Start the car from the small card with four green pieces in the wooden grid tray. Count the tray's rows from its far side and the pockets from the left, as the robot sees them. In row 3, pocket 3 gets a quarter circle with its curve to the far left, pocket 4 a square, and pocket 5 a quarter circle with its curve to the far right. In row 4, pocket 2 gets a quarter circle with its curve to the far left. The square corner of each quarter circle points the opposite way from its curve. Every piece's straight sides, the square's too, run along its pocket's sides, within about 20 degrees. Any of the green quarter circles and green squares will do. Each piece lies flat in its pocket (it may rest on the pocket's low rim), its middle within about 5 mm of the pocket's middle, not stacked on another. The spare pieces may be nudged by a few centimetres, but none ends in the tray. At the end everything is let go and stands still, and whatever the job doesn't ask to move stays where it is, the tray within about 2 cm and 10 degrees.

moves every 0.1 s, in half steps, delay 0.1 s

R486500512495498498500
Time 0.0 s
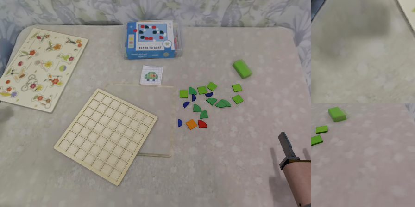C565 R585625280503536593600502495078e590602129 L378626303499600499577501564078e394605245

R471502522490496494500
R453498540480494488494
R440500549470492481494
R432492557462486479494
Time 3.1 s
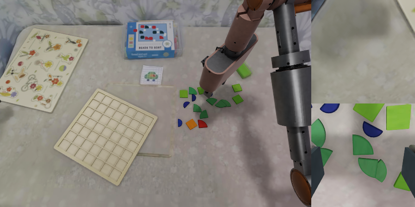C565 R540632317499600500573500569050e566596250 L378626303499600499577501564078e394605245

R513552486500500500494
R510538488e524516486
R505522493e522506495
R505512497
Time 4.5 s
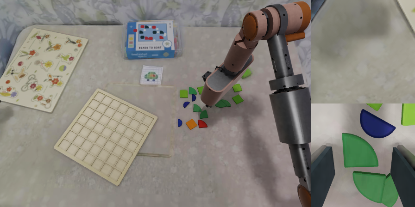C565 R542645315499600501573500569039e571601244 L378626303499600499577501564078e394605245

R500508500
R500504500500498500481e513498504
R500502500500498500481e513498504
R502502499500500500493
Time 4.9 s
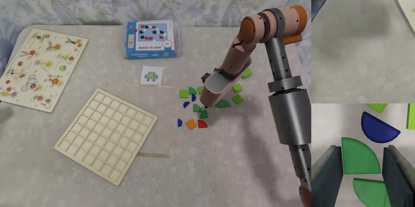C565 R542646315499600501572500569026e572602244 L378626303499600499577501564078e394605245

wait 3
R500500500500500500506
R493484499
R485466497498498501500
R451454491501494506500
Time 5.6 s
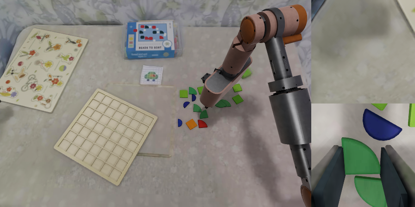C565 R541645314499600500572500569024e571601244 L378626303499600499577501564078e394605245

R419450487503492510500
R390458482505488513500
R376466480505486515500
R367474478505486515500e455492500
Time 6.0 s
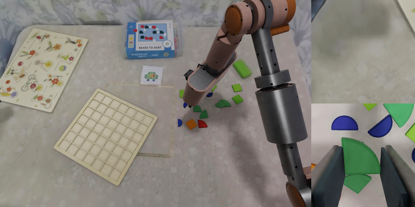C565 R524636311492600502568504574024e564599245 L378626303499600499577501564078e394605245

R367480476505486515500e459490503
R368488475505484515500
R367492476505486515500
R367498476507488514500
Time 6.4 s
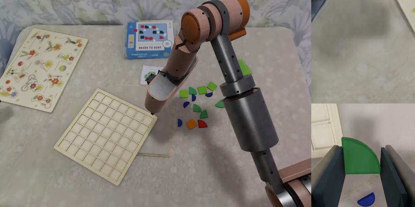C565 R497632307481598505559508580024e554598245 L378626303499600499577501564078e394605245

R366502474507486514500e462488499
R366506474505486515500e471486504
R371512476506486512500
R398520480505490511500
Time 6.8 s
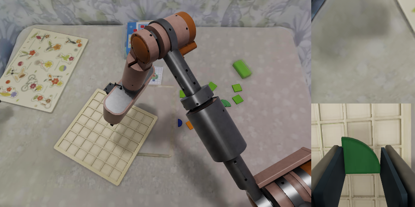C565 R470633302470595507551510585024e545596244 L378626303499600499577501564078e394605245

R424526483504492507500
R468530494e515494517
R496532502
R506520504
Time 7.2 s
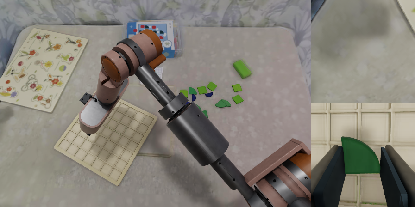C565 R457638299465593507547510588024e544594245 L378626303499600499577501564078e394605245

R503508501
Re514496511
Re513496512
hold
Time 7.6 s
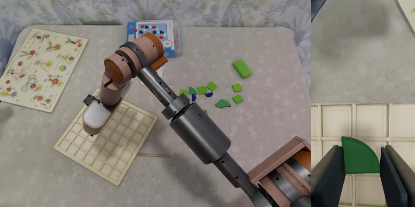C565 R457640299465594507547511588024e545594246 L378626303499600499577501564078e394605245

hold
hold
hold
hold
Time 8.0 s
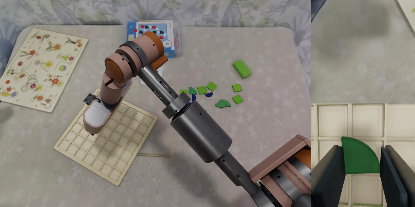C565 R458640300466594507547510588024e546594246 L378626303499600499577501564078e394605245

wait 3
R503504501
R507508501
R506510504
R505512502e517498512
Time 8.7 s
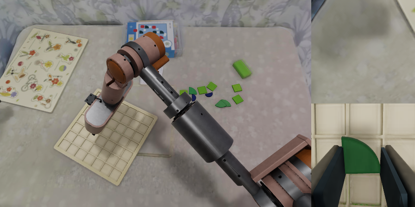C565 R458641300466594508547510588024e547594246 L378626303499600499577501564078e394605245

R503510501e518496513
R504508503
R501502502502500499515
R500500500500500500515
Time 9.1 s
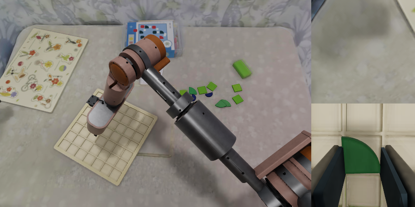C565 R459643300466594507547510588028e549594248 L378626303499600499577501564078e394605245

R499500498500500500505
Re509496509
Re509496509
hold
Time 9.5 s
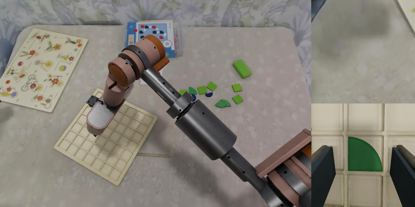C565 R459643300466594508547510588038e549594248 L378626303499600499577501564078e394605245

hold
hold
R507484501500502500500
R513468500497504499500
R546458501493516495500
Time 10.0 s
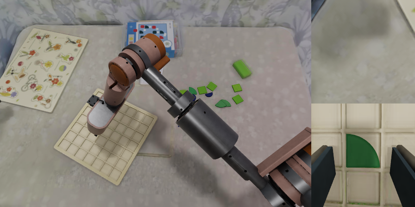C565 R460641300466594508548510587038e551593249 L378626303499600499577501564078e394605245

R573454503489526492500
R602464506488534490500
R617474505486540489500
R625486508486544487500
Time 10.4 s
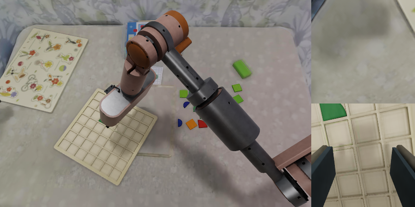C565 R476633300473596506566514574038e557593251 L378626303499600499577501564078e394605245

R624494506488544486500
R625502504488542486500
R625506504488544486500
R625514504490544485500
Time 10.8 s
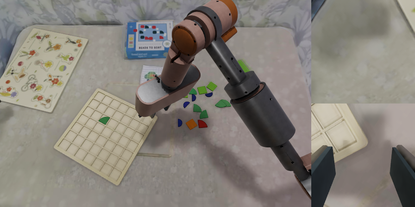C565 R502633301485599503587512548038e569595251 L378626303499600499577501564078e394605245

R623518505492544484500
R607524504495538487500
R591526503496532488500
R565528500498522492500
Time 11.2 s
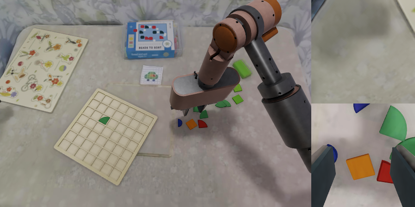C565 R525637302496600501598504520038e579598248 L378626303499600499577501564078e394605245

R543526501499514494500
R522520500498508496500
R509514500
R502508499
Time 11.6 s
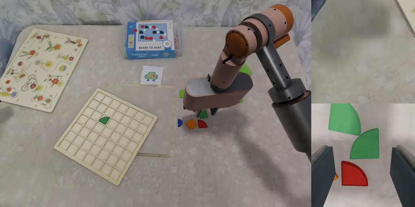C565 R533641302499600500599501510038e583600246 L378626303499600499577501564078e394605245

hold
hold
hold
R504492512500510500500
R508482521500518500500
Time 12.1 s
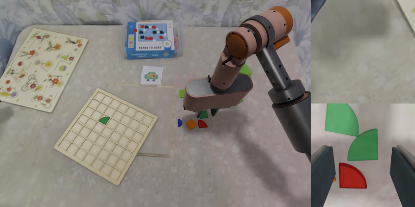C565 R533642302500600500600500509038e583600246 L378626303499600499577501564078e394605245

R516480541500536500500
R521482559500550500500
R527488571500558500500
R528492578500564500500
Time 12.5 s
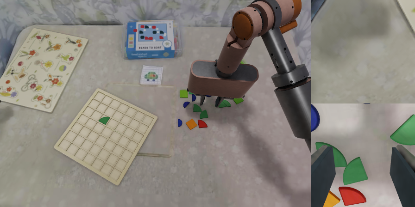C565 R537639312500600500598500479038e580596250 L378626303499600499577501564078e394605245

R526500570500558500500
R522504561501548502500
R515512544500536500500
R512516532500526500500e479490508
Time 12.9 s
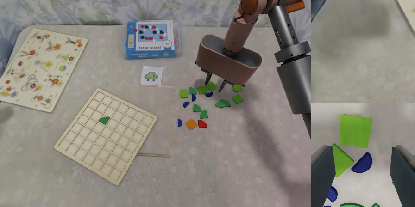C565 R543639325499600500582500443038e577591255 L378626303499600499577501564078e394605245

R506516517500514500500e482500500
R501514506
R498508501
hold
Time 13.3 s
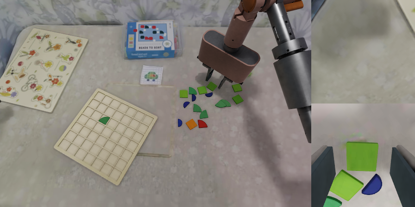C565 R544641329499600500576501435038e574590256 L378626303499600499577501564078e394605245

hold
hold
R497508499500504500500
R497516499500508500500
R499520498500506500500
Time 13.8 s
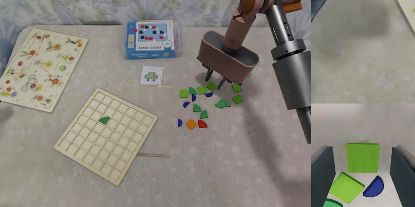C565 R543643329500600500575501434038e574590256 L378626303499600499577501564078e394605245

R499520498
R499514498
R500508500
R500504500500502500482
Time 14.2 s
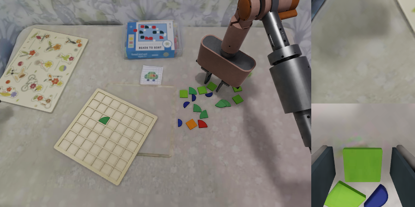C565 R543646329499600500574501433038e574591255 L378626303499600499577501564078e394605245

R500502500500502500482
R498500501501500502493
hold
hold
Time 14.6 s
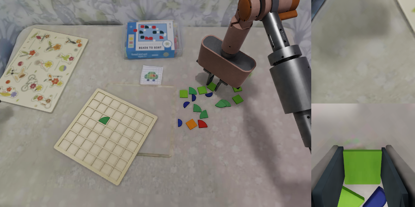C565 R544646329500600500573501432024e574591255 L378626303499600499577501564078e394605245

hold
R500502500500500500506
R492484497
R485466497
R453454483500496504500
R426450473502492508500
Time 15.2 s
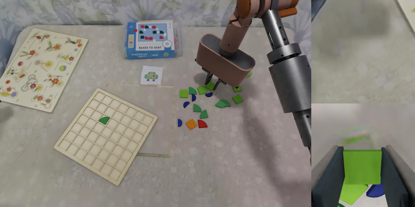C565 R541643327499600500573501432024e572591255 L378626303499600499577501564078e394605245

R400458461503490510500
R385468455503490510500
R376476451503488510500
R376482451503488510500
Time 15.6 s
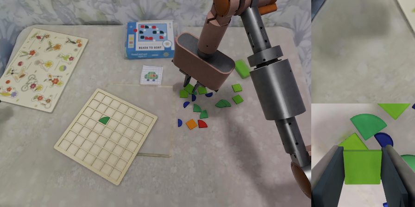C565 R520635320492600502577508437024e564592253 L378626303499600499577501564078e394605245

R376488451504488512500
R376492451504488512500
R375498449503488510500
R375502449503490510500e456500484
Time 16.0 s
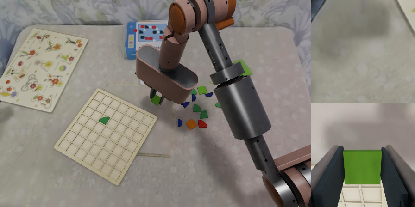C565 R495632310484599503581515443024e552594248 L378626303499600499577501564078e394605245

R375508449505490509500e461498486
R381514451505488509500
R406522460504490507500
R431528470503492505500
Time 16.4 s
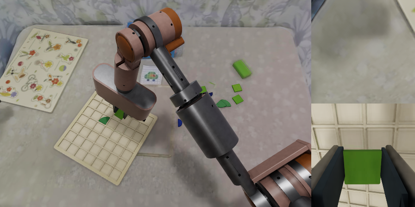C565 R470634300477597505583523449024e543594245 L378626303499600499577501564078e394605245

R470532486
R500530500
R508520503e520498512
R504508500e520494517
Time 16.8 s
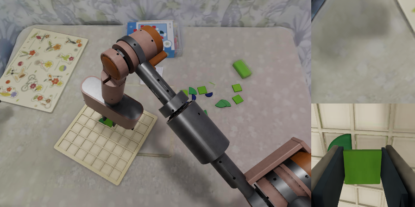C565 R464640298475597505584524452024e544594245 L378626303499600499577501564078e394605245

R504502503
hold
hold
hold
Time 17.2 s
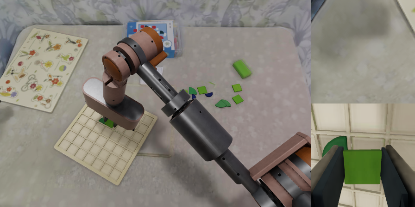C565 R464641298475597505584524452024e546593247 L378626303499600499577501564078e394605245

R501502502
R502506504
R502506504
R502508504e513494512
R503506501e514492515
R504504503
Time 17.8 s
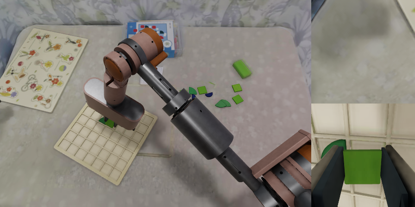C565 R464642298475597505584524452024e547593248 L378626303499600499577501564078e394605245

R501502502500498500514
R500500500500498500514
R500500500500498500505
hold
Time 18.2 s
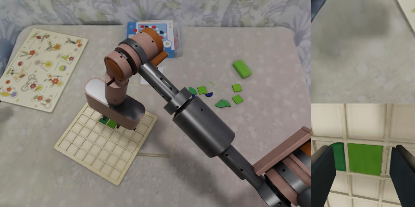C565 R465642298475597504584524452038e548592249 L378626303499600499577501564078e394605245

hold
hold
R507484501
R513466500501496497500
R553456502504486494500
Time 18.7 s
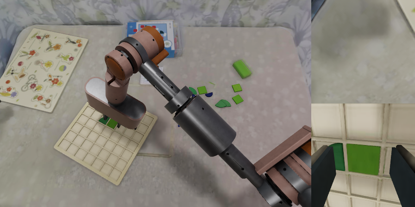C565 R466641298476597504585524453038e549592250 L378626303499600499577501564078e394605245

R584452507504476491500
R618466512504470487500
R632478512504466487500
R641494513503466485500
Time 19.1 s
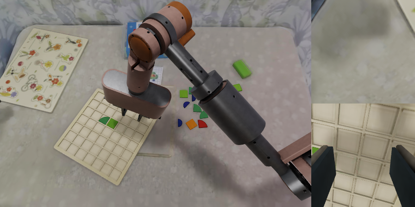C565 R484633299482598503594518471038e560591254 L378626303499600499577501564078e394605245

R641502512503466485500
R641512512502466486500
R640520510499466485500e580512486
R623526509500472487500e563516479
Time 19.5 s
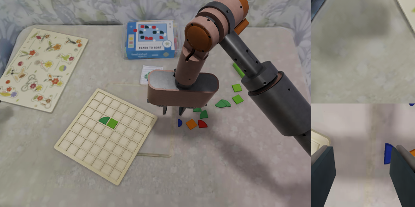C565 R512634302492600501600508499038e579591256 L378626303499600499577501564078e394605245

R602530506499478489500
R572530504498484492500
R548528502500490496500
R525522501499494498500
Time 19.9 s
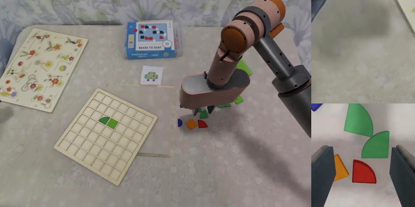C565 R531639303499600500599501514038e590592252 L378626303499600499577501564078e394605245

R513518500e497514486
R503508501e490514489
R499502498
hold
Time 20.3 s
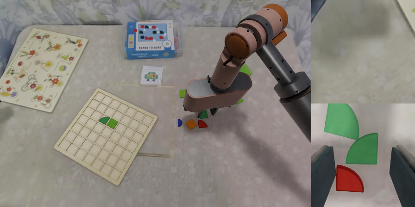C565 R533642303499600500599501516038e591595250 L378626303499600499577501564078e394605245

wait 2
R500508500
R500516500
R499518498
R499518498
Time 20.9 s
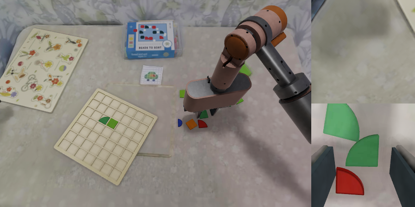C565 R533643303499600500599501516038e590595250 L378626303499600499577501564078e394605245

R500512500
R500508500
R500504500500500500482e492508493
R500502500500500500482e491510491
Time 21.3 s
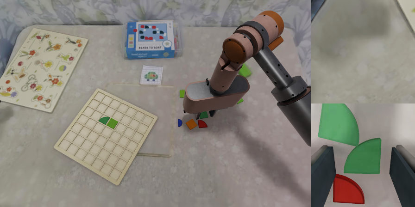C565 R533646303499600500599501516032e590596249 L378626303499600499577501564078e394605245

R498500501500500500493
hold
hold
hold
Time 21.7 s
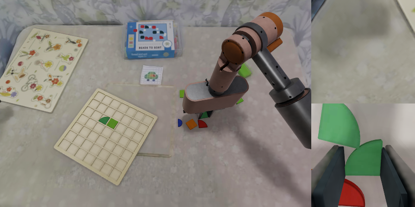C565 R533646303499600500599501516024e589597248 L378626303499600499577501564078e394605245

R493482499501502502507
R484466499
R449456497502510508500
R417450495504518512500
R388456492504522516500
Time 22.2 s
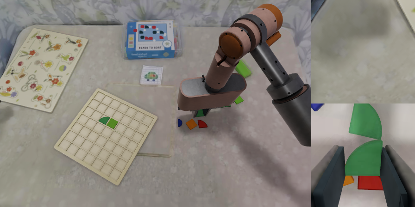C565 R526640302496600501599504510024e584596250 L378626303499600499577501564078e394605245

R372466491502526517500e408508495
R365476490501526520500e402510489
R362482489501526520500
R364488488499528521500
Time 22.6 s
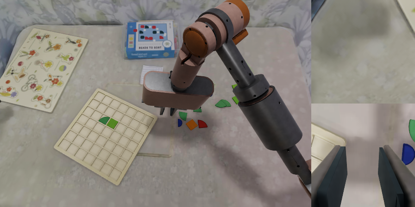C565 R501633301484599504598516490022e569597249 L378626303499600499577501564078e394605245

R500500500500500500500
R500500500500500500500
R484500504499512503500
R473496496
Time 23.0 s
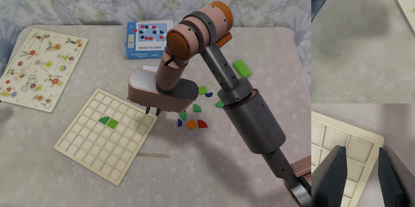C565 R492632301480598506596521482021e563597248 L378626303499600499577501564078e394605245

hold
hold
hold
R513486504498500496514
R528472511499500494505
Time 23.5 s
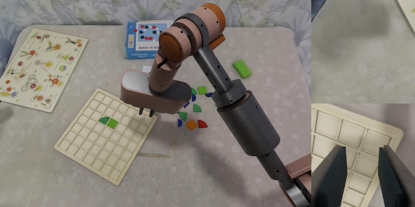C565 R491632300479598506596521482026e561596249 L378626303499600499577501564078e394605245

R567464526497500486522
R600462537494500479524
R595468537494502479516
R578478530495502482507
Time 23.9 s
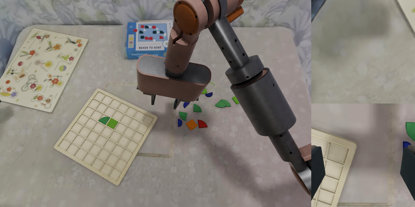C565 R505625305491600502598510482056e565591255 L378626303499600499577501564078e394605245

R556486521498500487500
R539492514498500492500
R517496507
R505498502
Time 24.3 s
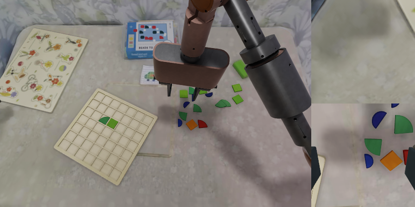C565 R515623309498600500598502481060e569587259 L378626303499600499577501564078e394605245

hold
hold
R501512497500494500495
R502524495500488500495
R505544488500482500487
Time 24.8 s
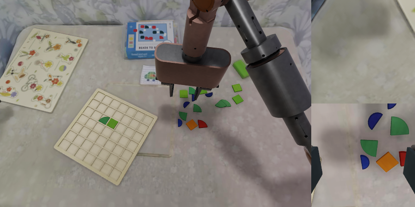C565 R516624309499600500599501484057e569587258 L378626303499600499577501564078e394605245

R507560483500476500488
R509564482499474498489
R509562482499476498492
R506548486500482500500e507528474
